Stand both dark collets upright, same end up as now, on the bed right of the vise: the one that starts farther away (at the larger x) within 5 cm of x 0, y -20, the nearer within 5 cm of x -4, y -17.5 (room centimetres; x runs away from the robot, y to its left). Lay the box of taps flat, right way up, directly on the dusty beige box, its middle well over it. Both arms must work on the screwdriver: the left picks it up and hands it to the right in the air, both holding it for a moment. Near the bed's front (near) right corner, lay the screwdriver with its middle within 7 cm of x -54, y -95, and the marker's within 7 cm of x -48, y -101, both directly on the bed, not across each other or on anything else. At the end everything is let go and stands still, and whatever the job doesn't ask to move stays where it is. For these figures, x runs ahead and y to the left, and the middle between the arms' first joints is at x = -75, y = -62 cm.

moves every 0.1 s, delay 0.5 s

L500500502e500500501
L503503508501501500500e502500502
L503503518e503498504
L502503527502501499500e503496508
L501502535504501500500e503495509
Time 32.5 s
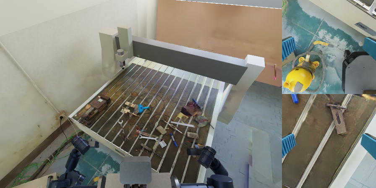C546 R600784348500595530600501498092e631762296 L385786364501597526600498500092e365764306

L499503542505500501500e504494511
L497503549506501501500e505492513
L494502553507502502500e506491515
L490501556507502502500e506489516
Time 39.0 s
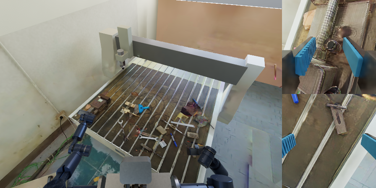C546 R600784348500595530600501498092e631762296 L350792459481573566589542480036e375731339

L500501500500500500472
L500501500500500500472
L500501500500500500481
L500500500500500500481
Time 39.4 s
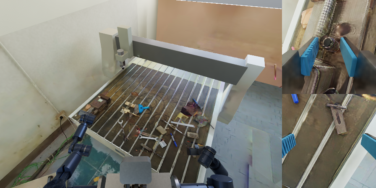C546 R600784348500595530600501498092e631762296 L350794459481573566589542480029e375731339

L500500500500500500481
L500494500
L500488500
L500487500
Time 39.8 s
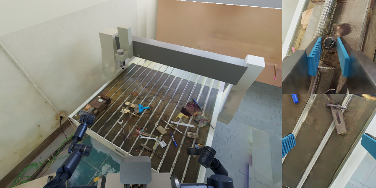C546 R600784348500595530600501498092e631762296 L350794459481572566589542480020e375731339

L500487500
L499492500
L500492500
L500488500
L500487500
L500487500
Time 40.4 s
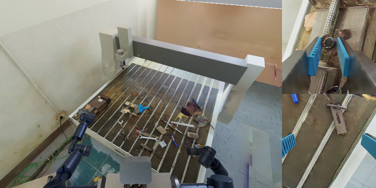C546 R600784348500595530600501498092e631762296 L350789460481572566588542479020e375731339

L500491500
L500497500
hold
hold
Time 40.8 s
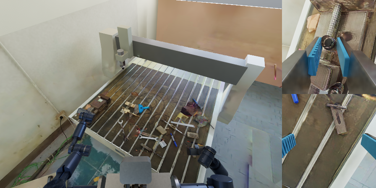C546 R600784348500595530600501498092e631762296 L350785459481573566588542479020e375731339

hold
L509508499e505505499
L532527496499499500490e517515496
L558545491e530525493
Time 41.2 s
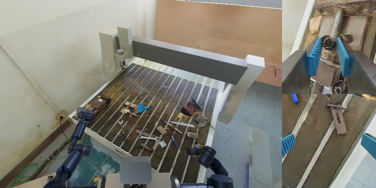C546 R600784348500595530600501498092e631762296 L350782459481573566588542479020e375731338

L573551487e536530488
L570545486500501499490e533525487
L548527490e522516491
L519510495e509506496
L503502499
hold
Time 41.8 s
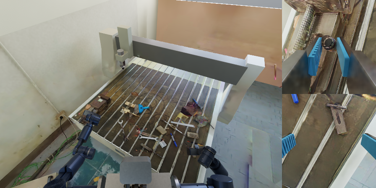C546 R600784348500595530600501498092e631762296 L367795457480573565589541481020e383738337

hold
hold
L500504500500501498490
L501508500499501496490
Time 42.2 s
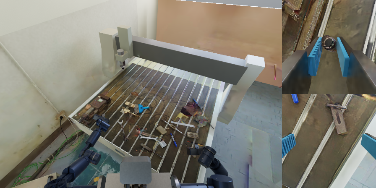C546 R600784348500595530600501498092e631762296 L384805454481573566589540480020e391744334

L500509499
L500508500
L500507500
L500505500
L500504500
L500503500
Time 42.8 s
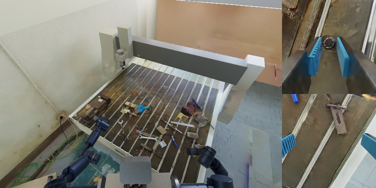C546 R600784348500595530600501498092e631762296 L384807454484574566590538479020e391744334

L500501500500500501516
L500500500500500501516
L500500500500500500508
hold
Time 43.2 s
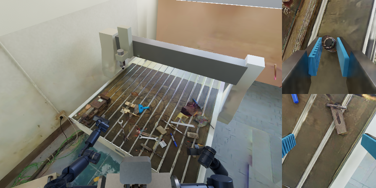C546 R600784348500595530600501498092e631762296 L384810454485574565590537479020e391743334

hold
hold
L500494500
L500488500
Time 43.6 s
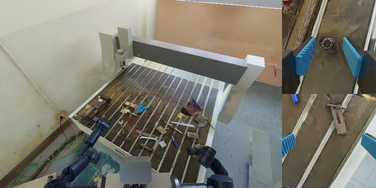C546 R600784348500595530600501498092e631762296 L384810454484574565590538479036e391743334

L500487500
L500489500
L500489500500500500513
L500488499500500500513
L500492499
L500498500
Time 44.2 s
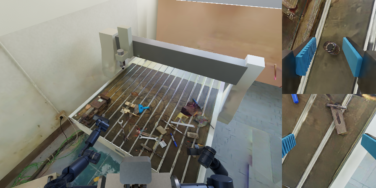C546 R600784348500595530600501498092e631762296 L384806454484574566590538479036e391743334

hold
hold
hold
L490495499501494496500e498502498
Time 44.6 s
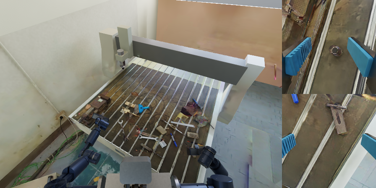C546 R600784348500595530600501498092e631762296 L384801454484574566590538479049e391744334

L464482496504482488500e492505495
L434469489508469480500e487509491
L416464479509463477500e485510490
L420469473508466480500e487508491
L446480479506477487500e492506494
L479494491502491495500e497503497
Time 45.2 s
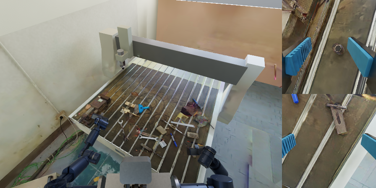C546 R600784348500595530600501498092e631762296 L377798453482573566595530492049e389745333

L497499498
hold
hold
hold
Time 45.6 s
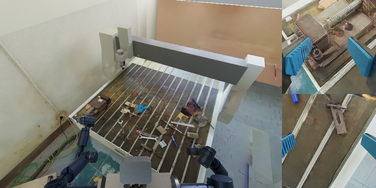C546 R600784348500595530600501498092e631762296 L345784444471571564591500541049e384748330

L501506501501500501479
L501512501502500501479
L501508500501500500494
L500509499
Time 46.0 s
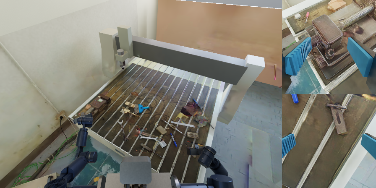C546 R600784348500595530600501498092e631762296 L344784443471571564591499542049e384748329

L500512500
L500513500
L500513500
L500511500
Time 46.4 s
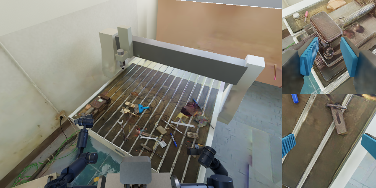C546 R600784348500595530600501498092e631762296 L345787443471570565591499542030e384750328

L500508500
L500506500
L499504500
L499502500
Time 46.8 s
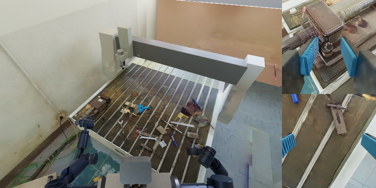C546 R600784348500595530600501498092e631762296 L345792443471570565591499542029e384751327

L500501500500500500471
L500500500500500500471
L500500500500500500484
L500500500500500500485
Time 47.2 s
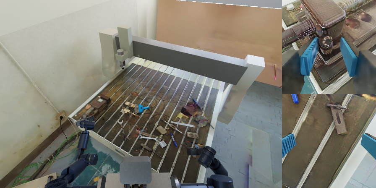C546 R600784348500595530600501498092e631762296 L345795443471570565591499542029e384751326

L500500500500500500485
L500494500
L500488500
L500487500
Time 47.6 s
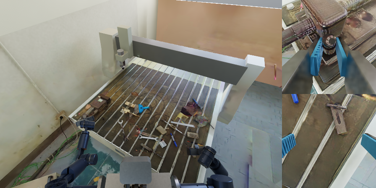C546 R600784348500595530600501498092e631762296 L345795443471570565591499542017e384751326

L500486500
L500491500
L500491500
L500488500
L501486500
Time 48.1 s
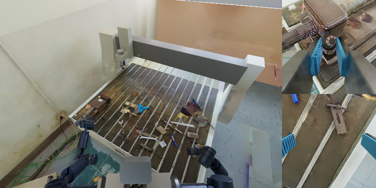C546 R600784348500595530600501498092e631762296 L345793443471571564591499542017e384751327

L500486500
L500491500
L500497500
hold
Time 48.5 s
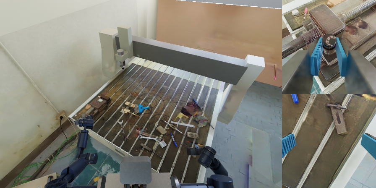C546 R600784348500595530600501498092e631762296 L345788443471571564591499542017e384750328

hold
hold
L507505501e502501500
L523517502499499501490e507505497
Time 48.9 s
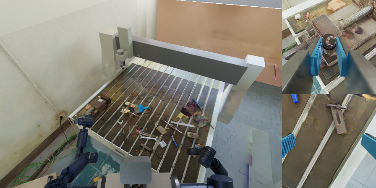C546 R600784348500595530600501498092e631762296 L345784443471571564591499542017e384749328

L541529501e511509495
L554537499e514512492
L558538497e515512491
L551532495e514510492
L533520496501501500490e509507494
L513507499e503504497
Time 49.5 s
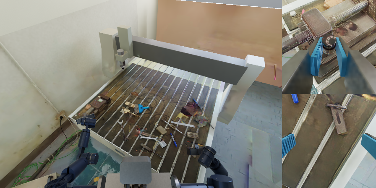C546 R600784348500595530600501498092e631762296 L352788444470571564590499543017e386750328

L502502500
hold
hold
hold
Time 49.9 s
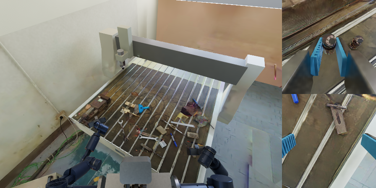C546 R600784348500595530600501498092e631762296 L376803443470570564590499543017e392755325

L500506500
L500511500
L500513500
L500513500
L500511500
L500508500
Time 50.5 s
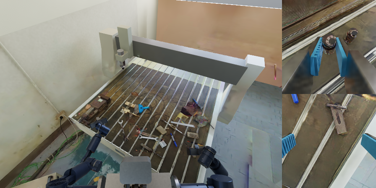C546 R600784348500595530600501498092e631762296 L376805443470570565591499542017e393755324

L500506500
L500504500
L500502500
L500501500500500500516
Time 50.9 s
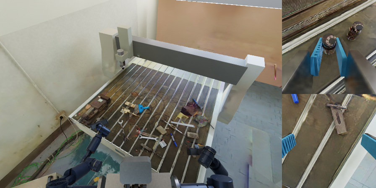C546 R600784348500595530600501498092e631762296 L376810443470570565590499543017e392756324

L500501499499500500516
L500500500500500500507
hold
hold
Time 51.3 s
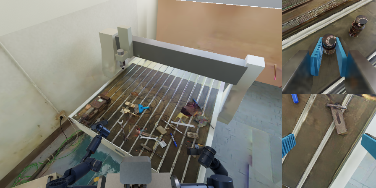C546 R600784348500595530600501498092e631762296 L376812443470570565590499543017e392756324

hold
L500494500
L500488500
L500487500
